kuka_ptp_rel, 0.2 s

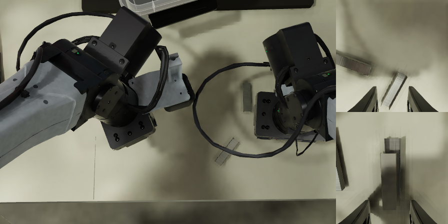R joints 18 79 34 -37 4 21, 214 -172 15, 16 -2 -99, -6 -100 1, 40. L joints -35 84 45 -39 10 31, 207 51 49, 8 -26 -96, -92 -38 3, 31. Camera 10 17 713, 30 -1 -95, 1 -100 2

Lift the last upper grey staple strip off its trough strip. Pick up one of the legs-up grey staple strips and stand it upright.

R: GRIP(39.7)
L: PTP_REL {A1 1.17, A2 1.24, A3 -0.15, A4 -0.09, A5 2.02, A6 9.01}
L: GRIP(31.0)
